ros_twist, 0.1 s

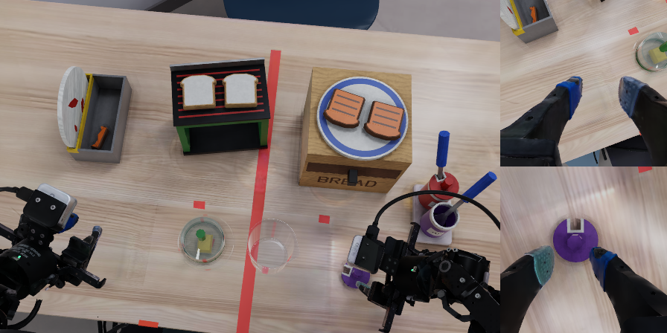R 206 -175 43, 11 44 -89, 97 -25 0, 30. L 201 237 179, 65 -24 -73, -35 -94 0, 31. Camera 54 -10 899, 34 4 -94, 12 -99 0

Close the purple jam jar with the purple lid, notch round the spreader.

right_twist: {linear: {x: 0.011, y: 0.015, z: -0.041}, angular: {x: -0.08, y: -0.07, z: -0.07}}
right_gripper: {position: 0.029}
left_twist: {linear: {x: 0.000, y: 0.000, z: 0.000}, angular: {x: 0.00, y: 0.00, z: 0.00}}
left_gripper: {position: 0.032}
